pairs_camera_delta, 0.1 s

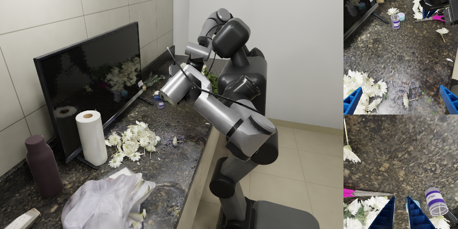R 76 -122 1400, -19 68 70, -88 20 -43, 16. L 5 -61 1023, -10 9 99, 99 -6 10, 101. Camera 720, 0 -87 -50

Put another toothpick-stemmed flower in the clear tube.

R: position x=+43 y=+23 z=-3 rotation rx=-3.5 ry=+13.7 rz=-8.7 grip=+1 | L: position x=+0 y=+0 z=+0 rotation rx=+0.0 ry=+0.0 rz=+0.0
